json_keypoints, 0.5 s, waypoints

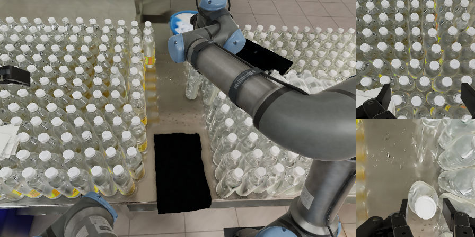R 697 -157 230, 23 0 -97, 2 -100 0, 46. L 374 364 444, 51 2 -86, 2 -100 -1, 87. Camera -3 -1 864, 54 -8 -84, -5 -100 7
{"right": {"points": [669.7, -157.1, 346.6, 696.5, -123.5, 229.8, 697.9, -189.8, 229.8]}, "left": {"points": [313.5, 361.8, 547.0, 375.2, 310.3, 443.1, 373.6, 417.4, 444.2]}}

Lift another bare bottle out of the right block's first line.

{"right": {"points": [663.6, -160.3, 363.0, 690.6, -126.9, 246.2, 691.9, -192.6, 246.2]}}
